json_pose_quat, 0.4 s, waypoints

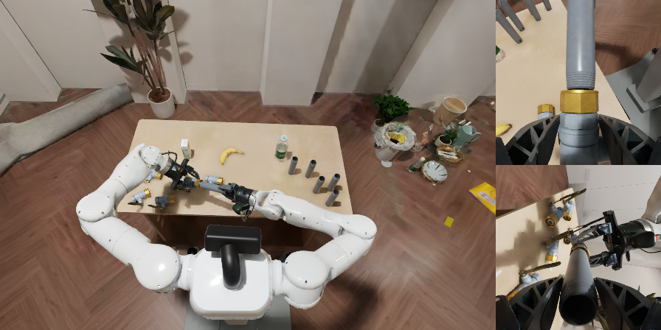R 388 84 213, 35 87 -34, 12 31 94, 33. L 438 217 165, -5 -67 -74, -94 29 -20, 40. Camera -153 -35 1273, 54 1 -84, 6 -100 2
{"right": {"position": [0.388, 0.084, 0.213], "rotation": [0.112, 0.152, 0.803, 0.566], "gripper": 0.033}, "left": {"position": [0.438, 0.217, 0.165], "rotation": [0.222, 0.525, -0.772, 0.282], "gripper": 0.040}}

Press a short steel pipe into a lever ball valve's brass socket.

{"right": {"position": [0.390, 0.088, 0.211], "rotation": [0.113, 0.152, 0.803, 0.564], "gripper": 0.017}, "left": {"gripper": 0.022}}
